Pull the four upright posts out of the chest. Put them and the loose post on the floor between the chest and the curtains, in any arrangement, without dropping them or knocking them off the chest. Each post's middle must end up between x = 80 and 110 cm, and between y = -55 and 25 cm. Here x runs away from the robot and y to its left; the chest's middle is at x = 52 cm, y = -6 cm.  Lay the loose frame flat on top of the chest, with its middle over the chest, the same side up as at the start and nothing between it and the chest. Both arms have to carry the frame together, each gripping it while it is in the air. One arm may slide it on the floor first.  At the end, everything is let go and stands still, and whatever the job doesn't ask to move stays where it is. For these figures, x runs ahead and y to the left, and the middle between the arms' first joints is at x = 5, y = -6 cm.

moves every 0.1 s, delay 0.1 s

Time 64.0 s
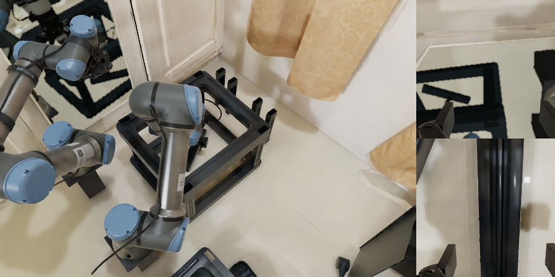C556 R481864473491600498594508466080 L387739483478594526424500435080

R499504498
hold
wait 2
R500508500
R500521500
R500527500
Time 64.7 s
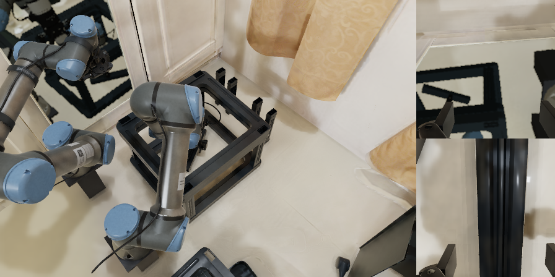C556 R481867472491600498594508466080 L387739483478594526424500435080

R500518500
R500506500
hold
hold
hold
R500499500500500500460
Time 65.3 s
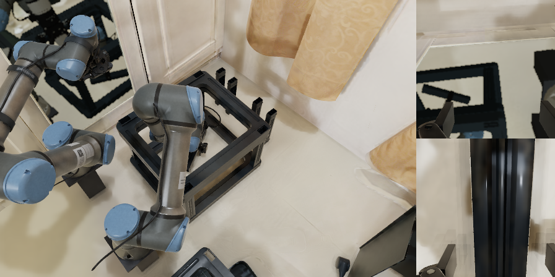C556 R481872472491600498594508466080 L387739483478594526424500435080

R500498500500500500460
R500497500500500500460
R500495500500500500460
R500494501500500500460
R500494501500500500460
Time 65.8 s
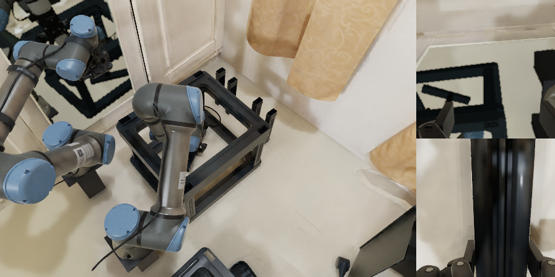C556 R481871472491600498594508466047 L387739483478594526424500435080

R500487501500500500460
R500479501501500500460
R503464497
R506455493
R512444488500499500490
